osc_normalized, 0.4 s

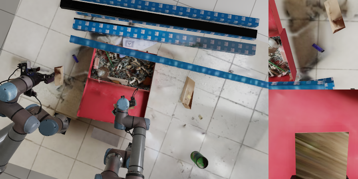R 327 -107 68, -8 -2 -100, -85 -52 8, 62. L 366 381 420, 48 -1 -88, -1 100 -2, 88. Camera 414 -140 1511, 4 1 -100, 37 -93 1

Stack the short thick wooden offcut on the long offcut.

[0.142, -0.213, 0.309, 0.005, -0.012, 0.141, 0.50, 0.000, 0.000, 0.000, 0.000, 0.000, 0.000, -1.00]
